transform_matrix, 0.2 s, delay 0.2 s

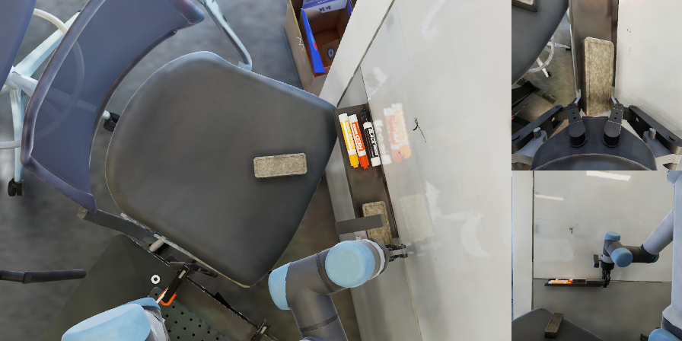R 511 -186 132, 28 -27 -92, 67 -63 39, 53. Camera 349 25 1410, 11 8 -99, 60 -80 0
matrix: 0.686 0.670 0.282 0.511 0.727 -0.633 -0.267 -0.186 0.000 0.388 -0.922 0.132; gripper: 0.053

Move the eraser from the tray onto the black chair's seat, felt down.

matrix: 0.687 0.667 0.287 0.512 0.726 -0.632 -0.271 -0.187 0.001 0.394 -0.919 0.136; gripper: 0.014
